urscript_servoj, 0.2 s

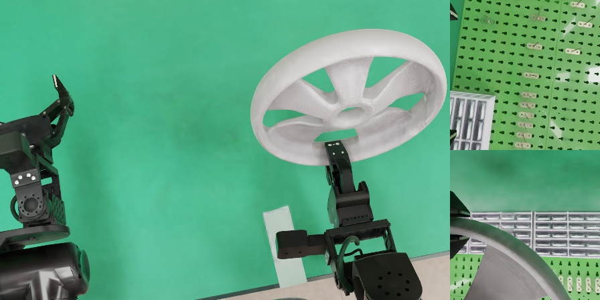R joints -12 -47 61 -110 35 54 -21, 504 -226 125, 99 1 -10, 10 0 99, 19. L joints -9 3 -1 -90 9 1 5, 641 254 260, 99 8 13, 6 -99 11, 107. Camera 27 32 1233, 42 -7 -91, -15 -99 0
servoj([-0.2015, -0.8153, 1.0732, -1.9247, 0.6189, 0.9345, -0.3660]) # right
rq_move(211) # right
servoj([-0.1536, 0.0457, -0.0107, -1.5755, 0.1508, 0.0237, 0.0897]) # left
rq_move(0) # left

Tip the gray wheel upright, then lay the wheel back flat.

servoj([-0.2248, -0.7380, 1.0594, -1.7897, 0.6392, 0.8521, -0.4999]) # right
rq_move(255) # right
